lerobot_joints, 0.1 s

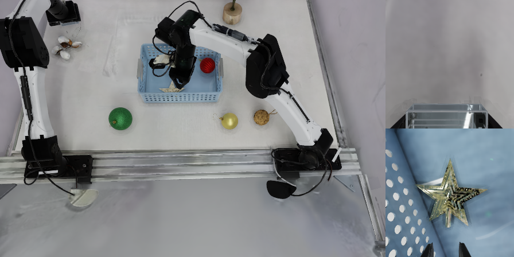R joints 52 144 134 -78 -12 -21, 278 7 68, -16 14 -98, 94 -29 -19, 24. L joints 4 151 134 -47 -2 -9, 605 454 34, 42 9 -90, 21 -98 0, 70. Camera -222 -19 876, 38 -1 -93, -3 -100 0
{"right_j1.pos": 51.5, "right_j2.pos": 144.2, "right_j3.pos": 133.8, "right_j4.pos": -78.0, "right_j5.pos": -11.5, "right_j6.pos": -20.9, "right_grip.pos": 26, "left_j1.pos": 3.7, "left_j2.pos": 151.0, "left_j3.pos": 134.0, "left_j4.pos": -47.2, "left_j5.pos": -2.4, "left_j6.pos": -8.6, "left_grip.pos": 76}

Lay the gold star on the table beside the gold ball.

{"right_j1.pos": 52.3, "right_j2.pos": 146.7, "right_j3.pos": 131.1, "right_j4.pos": -75.8, "right_j5.pos": -10.2, "right_j6.pos": -19.7, "right_grip.pos": 25, "left_j1.pos": 3.6, "left_j2.pos": 152.3, "left_j3.pos": 133.5, "left_j4.pos": -46.1, "left_j5.pos": -2.5, "left_j6.pos": -8.6, "left_grip.pos": 68}
